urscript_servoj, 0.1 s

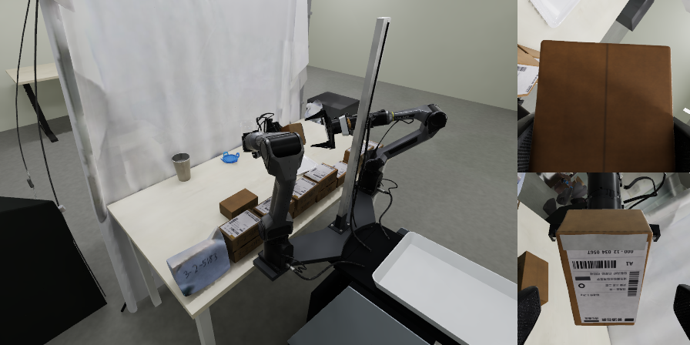R joints 33 43 -23 -73 -27 12, 166 -73 331, 48 87 -11, 56 -21 80, 99. L joints -22 79 -48 -86 53 -10, 241 8 298, 15 -92 -36, 57 -21 80, 82. Camera -414 759 815, 60 -57 -56, -69 -73 0
servoj([0.5845, 0.7431, -0.4013, -1.2738, -0.4717, 0.2115]) # right
rq_move(2) # right
servoj([-0.3844, 1.3846, -0.8303, -1.5010, 0.9220, -0.1822]) # left
rq_move(45) # left

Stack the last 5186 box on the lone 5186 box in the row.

servoj([0.6472, 0.7756, -0.4137, -1.1678, -0.4222, 0.1170]) # right
rq_move(0) # right
servoj([-0.3842, 1.3876, -0.8351, -1.5041, 0.9459, -0.1762]) # left
rq_move(79) # left
